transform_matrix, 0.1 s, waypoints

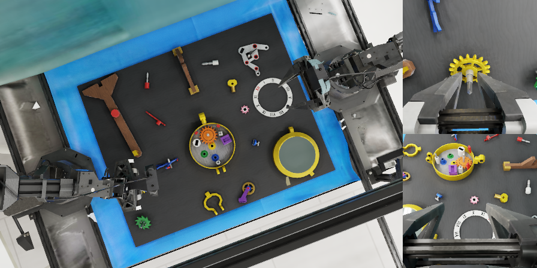R -4 -247 204, -1 82 -57, 100 2 0, 56. L -89 251 47, -9 -26 -96, -98 18 4, 20. Camera -108 43 1361, 7 -2 -100, -35 -94 0
right matrix: -0.013 1.000 -0.013 -0.004 0.567 0.018 0.823 -0.247 0.823 0.003 -0.567 0.204; gripper: 0.056
left matrix: -0.167 -0.982 -0.086 -0.089 -0.948 0.184 -0.260 0.251 0.271 0.039 -0.962 0.047; gripper: 0.020

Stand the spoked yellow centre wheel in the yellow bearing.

right matrix: -0.012 1.000 -0.014 -0.004 0.570 0.019 0.821 -0.247 0.822 0.002 -0.570 0.205
left matrix: -0.166 -0.983 -0.081 -0.088 -0.952 0.181 -0.248 0.253 0.258 0.036 -0.965 0.046; gripper: 0.021
